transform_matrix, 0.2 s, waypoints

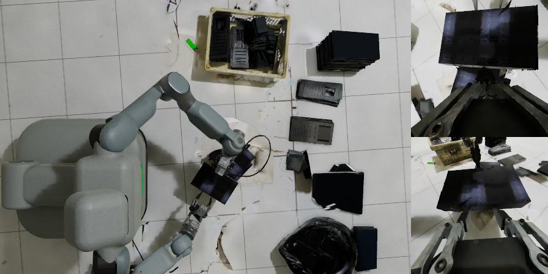R 347 -86 183, 40 63 -66, 84 -54 -1, 52. L 422 35 191, -12 -49 -86, -88 45 -14, 0. Camera 299 240 2021, 3 -2 -100, 100 -1 3
right matrix: 0.362 0.842 0.400 0.347 0.557 -0.540 0.631 -0.086 0.747 -0.005 -0.665 0.183; gripper: 0.052
left matrix: -0.457 -0.882 -0.116 0.422 -0.746 0.451 -0.490 0.035 0.485 -0.137 -0.864 0.191; gripper: 0.000

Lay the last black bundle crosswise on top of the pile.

right matrix: 0.352 0.818 0.456 0.378 0.500 -0.576 0.647 -0.048 0.791 0.000 -0.612 0.200; gripper: 0.050
left matrix: -0.485 -0.865 -0.126 0.438 -0.721 0.477 -0.503 0.042 0.495 -0.153 -0.855 0.194
